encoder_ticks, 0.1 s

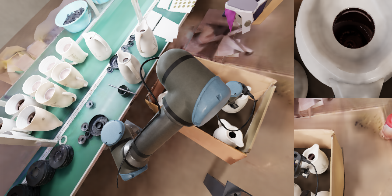R joints -74 -54 -111 -77 84 16, 377 -363 434, 49 2 -87, -2 -100 -3, 88. L joints -117 -141 -105 -9 90 4, 523 -115 -151, 24 -14 -96, -51 -86 0, 27. Camera 79 -7 764, 22 41 -89, 50 -83 -25
1207,1428,790,1169,3006,2226,88,717,438,855,1943,3073,2090,27

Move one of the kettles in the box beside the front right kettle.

1207,1428,790,1169,3006,2226,88,702,449,830,1958,3061,2139,0
